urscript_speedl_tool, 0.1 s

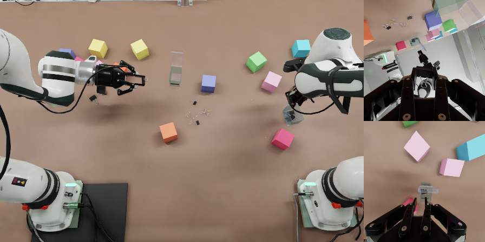R 450 912 415, 6 98 -17, 97 -1 25, 28. L -168 849 489, 96 27 1, 9 -34 94, 30. Camera 1036, -1 94 35, 100 1 0

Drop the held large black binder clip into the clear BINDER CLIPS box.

speedl(in_tool([0.142, -0.252, -0.093, 0.01, -0.01, -0.78]), a=5) # right
rq_move(175) # right
speedl(in_tool([-0.055, -0.025, 0.108, -0.06, -0.48, -0.70]), a=5) # left
rq_move(255) # left
